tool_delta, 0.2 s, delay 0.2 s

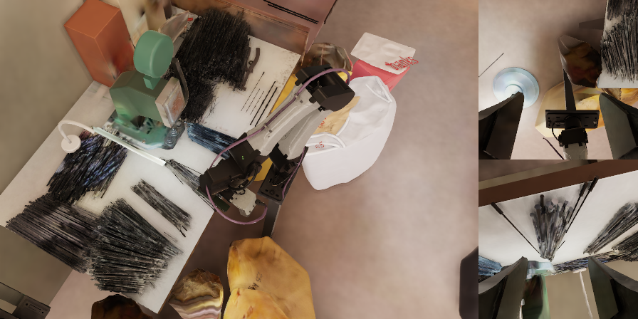R -94 1067 433, -38 93 3, -53 -19 -83, 70. L -406 800 23, -42 88 21, 45 0 89, 87. Camera 1121, 0 90 43, 100 0 0

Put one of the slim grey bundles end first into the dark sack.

R501504508506503502499 L500500500
